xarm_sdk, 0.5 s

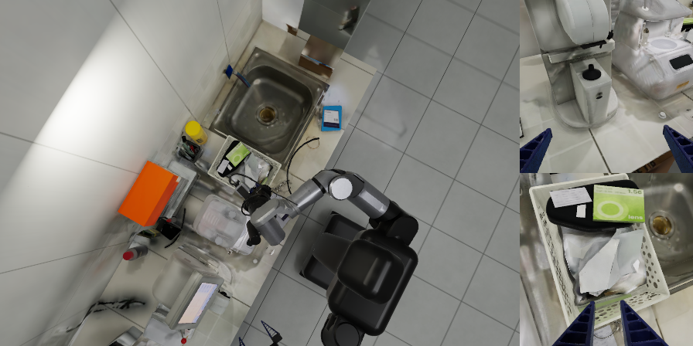R 503 -92 213, 46 -36 -81, -29 -93 25, 25. L 242 399 200, 87 -41 -27, -43 -90 1, 103. Camera 437 -25 1538, 6 -10 -99, -88 -48 0
right.set_servo_cartesian([503.3, -92.5, 213.4, 163.0, -31.7, -8.1])
right.set_gripper_position(207)
left.set_servo_cartesian([242.3, 399.0, 200.3, 178.9, -74.5, -24.3])
left.set_gripper_position(850)

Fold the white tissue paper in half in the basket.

right.set_servo_cartesian([501.7, -93.2, 212.6, 162.9, -31.6, -8.0])
right.set_gripper_position(211)
